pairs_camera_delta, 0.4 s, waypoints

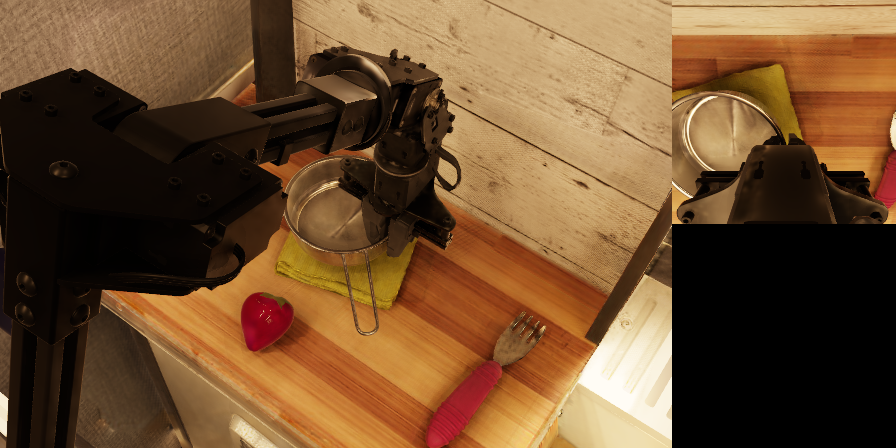R 44 8 666, -1 57 82, 80 50 -33, 6. Camera 611, 0 -55 -83

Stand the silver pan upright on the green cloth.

position x=+4 y=+0 z=-1 rotation rx=-0.1 ry=+0.3 rz=-0.3 grip=-6
